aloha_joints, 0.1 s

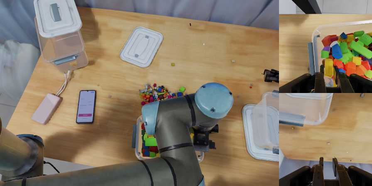R joints 57 -87 128 -169 -63 -31, 594 -431 202, 70 10 -70, -14 99 0, 22. L joints 20 -75 101 -124 -92 -71, 324 -164 148, 1 -12 -99, -4 99 -13, 23. Camera 151 3 804, 41 8 -91, 17 -98 0
[0.356, -1.303, 1.759, -2.160, -1.612, -1.245, 0.26, 0.991, -1.514, 2.233, -2.949, -1.093, -0.542, 0.25]

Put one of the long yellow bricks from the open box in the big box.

[0.361, -1.283, 1.770, -2.190, -1.613, -1.241, 0.27, 0.991, -1.514, 2.233, -2.949, -1.093, -0.542, 0.26]
